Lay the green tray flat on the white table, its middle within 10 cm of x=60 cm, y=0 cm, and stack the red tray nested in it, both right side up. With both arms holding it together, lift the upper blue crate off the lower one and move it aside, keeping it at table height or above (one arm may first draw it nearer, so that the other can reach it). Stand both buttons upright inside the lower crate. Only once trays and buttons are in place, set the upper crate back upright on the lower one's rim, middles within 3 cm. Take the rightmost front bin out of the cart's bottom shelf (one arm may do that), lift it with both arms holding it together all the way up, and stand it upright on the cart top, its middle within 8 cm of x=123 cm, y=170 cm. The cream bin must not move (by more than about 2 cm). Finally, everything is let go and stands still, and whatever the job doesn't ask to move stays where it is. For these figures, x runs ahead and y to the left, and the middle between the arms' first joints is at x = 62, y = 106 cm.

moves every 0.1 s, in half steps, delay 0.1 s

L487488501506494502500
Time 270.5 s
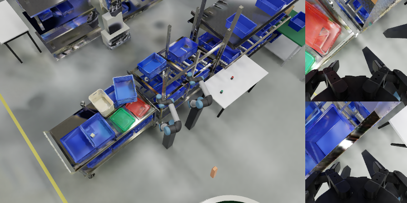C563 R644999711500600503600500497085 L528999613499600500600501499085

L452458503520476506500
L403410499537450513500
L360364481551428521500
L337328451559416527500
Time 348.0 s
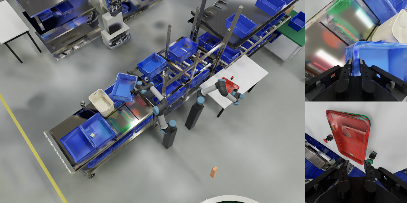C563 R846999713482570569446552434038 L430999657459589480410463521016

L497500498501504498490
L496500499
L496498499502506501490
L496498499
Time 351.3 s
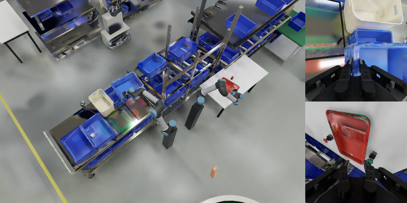C563 R846999713482570569446552434039 L400999652457589516451463579016

L467508509500522500490
L466506511500522500490
L469506510498522499490
L478508507498516499490
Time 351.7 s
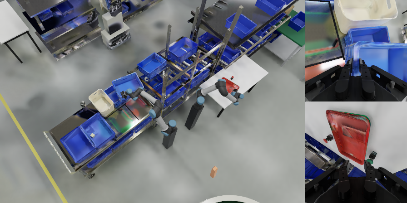C563 R846999713482570569446552434039 L394999654460589522462462585015

L480508508498514499490
L480508508500514500490
L479508510501516498490
L482508509500516500490
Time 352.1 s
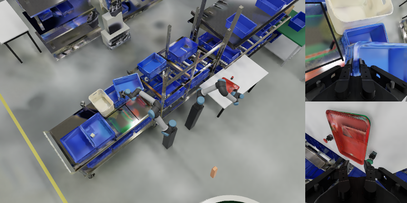C563 R846999713482570569446552434039 L391999655462589525471462588015

L482510509498514499490
L482510509498512499490
L485510507499510497490
L487510508499510497490
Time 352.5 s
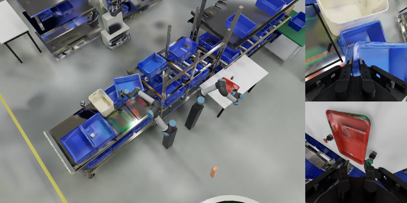C563 R846999713482570569446552434039 L388999657464589528478462590015

L488510506498510499490
L488510506500508500490
L491510506500508500490
L491510506501506498490
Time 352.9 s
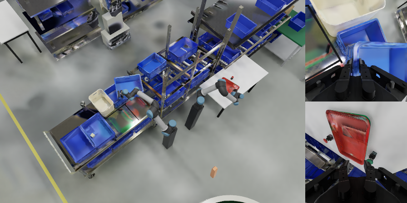C563 R846999713482570569446552434039 L386999658466589530483462591015

L491510506498506499490
L492510504
L492510504498504499490
L495510504499504497490
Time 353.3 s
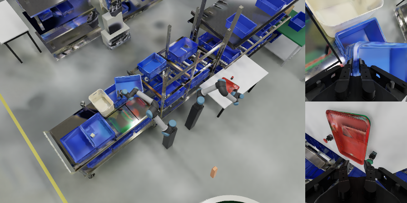C563 R846999713482570569446552434039 L385999659467589531486463592015

L495510504499506497490
L495510504
L495510504500504500490
L495510504
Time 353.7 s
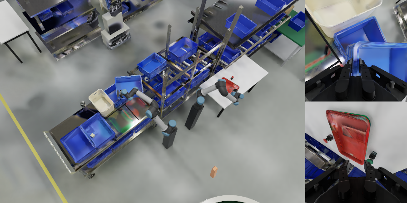C563 R846999713482570569446552434039 L384999660468589532488463592015

L495510504500504500490
L495510504
L495510504499506497490
L495510504
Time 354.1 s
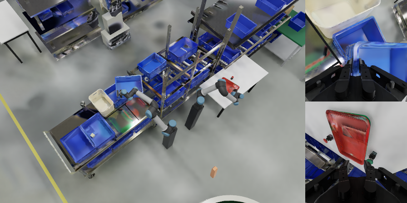C563 R846999713482570569446552434039 L383999660468589533490462592015

L495510504498504499490
L495510504500504500490
L496510502
L496510502
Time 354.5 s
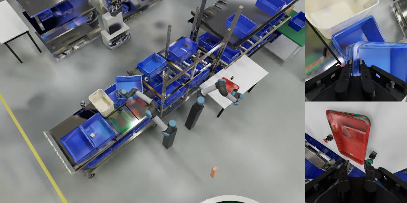C563 R846999713482570569446552434039 L382999661469589534493462592015

L499508502
L499508502
L500508500
L500508500
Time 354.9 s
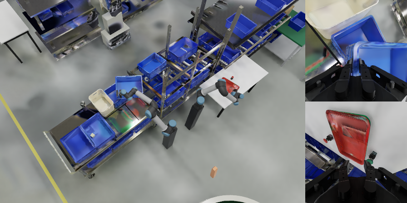C563 R846999713482570569446552434039 L382999661469589534493462592015

L499506502
L501506503
L502504501
hold
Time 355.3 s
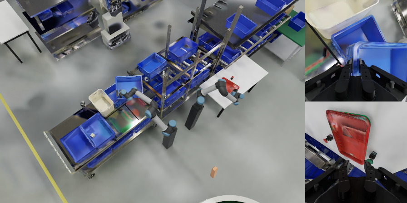C563 R846999713482570569446552434039 L382999661470589534493462592015

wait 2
R494498505
R477490526496494499500
R452478552491486499500
R423466580486476495500
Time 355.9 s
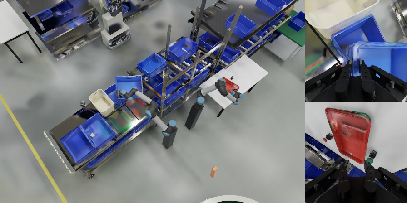C563 R842999717479571567449550431039 L382999661470589534493462592015

R392456600483470493500
R361446613478464490500
R334440616475460487500
R311436612473456483500
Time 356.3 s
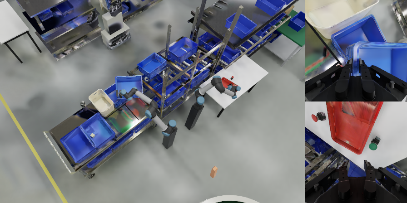C563 R818999737471581552468542415039 L382999661470589534493462592015

R290434603472452478500
R273430586472450473500
R261430564473450469500
R257434538474450467500
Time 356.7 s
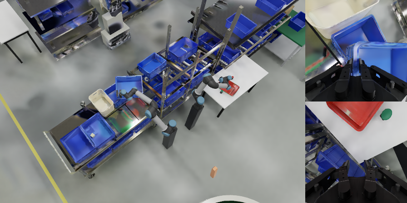C563 R777999753472592526502528404039 L382999661470589534493462592015

R256436511477448462500
R264440485481448460500
R277444460486450456500
R298450440491452457500
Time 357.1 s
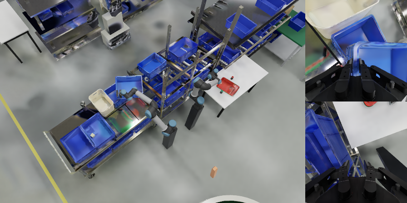C563 R733999752490599507539510408039 L382999661470589534493462592015

R319456424495454458500
R343460414500456458500
R367466408504460459500
R391470408509462462500
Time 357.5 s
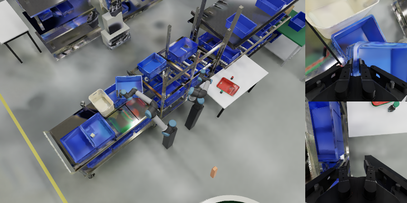C563 R703999737516599507564495423039 L382999661470589534493462592015

R411476411511466466500
R430480418512470472500
R446484426513474475500
R460486438512478479500
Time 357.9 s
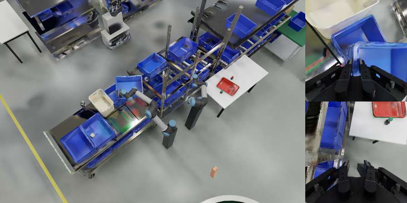C563 R688999722532593518576487437039 L382999661470589534493462592015

R471490451511482484500
R481494465508488488500
R490498479505492493500
R497500491
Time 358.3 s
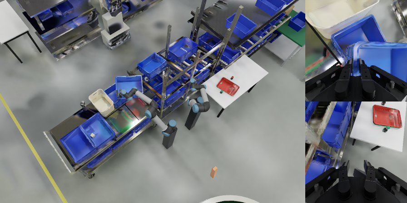C563 R684999714537589527581483443039 L382999661470589534493462592015

hold
hold
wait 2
R493496507502500501500
R472482527506496502500
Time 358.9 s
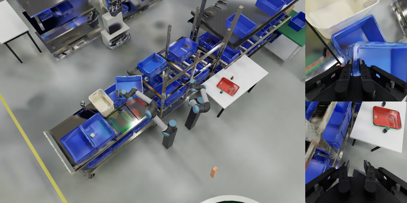C563 R684999714537589527581483444039 L382999661470589534493462592015

R438466554514488505500
R398452580520482506500
R356446595525478510500
R311444598527474514500
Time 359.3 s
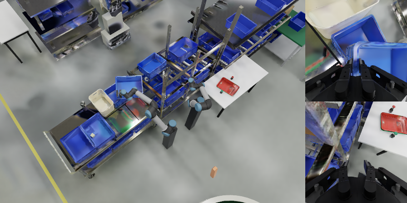C563 R668999726531586540586492450039 L382999661470589534493462592015

R267450587528470519500
R228460562526468525500
R206474528524468529500
R196488489521468529500
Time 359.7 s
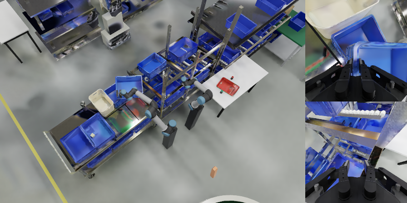C563 R621999739509581558594513468039 L382999661470589534493462592015

R204502453517470529500
R231514425512472528500
R274518412508476527500
R330518419505482521500
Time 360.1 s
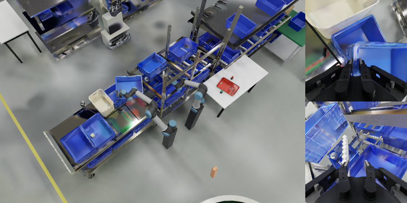C563 R571999727483575564594532488039 L382999661470589534493462592015

R395512444503490514500
R454506475501496506500
R487500494
hold
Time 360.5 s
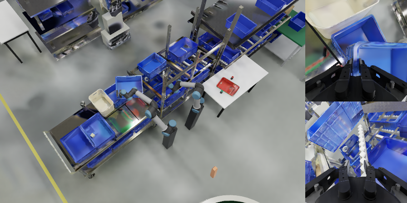C563 R558999720476573564593537492039 L382999661470589534493462592015

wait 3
R492498502
R472494505497498501500
R444486510496494502500
R413478513493492503500
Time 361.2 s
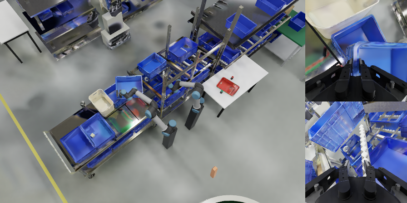C563 R553999721475574563592538493039 L382999661470589534493462592015

R389472516492490504500
R368468515489488505500
R356466515487486505500
R347466511487484505500
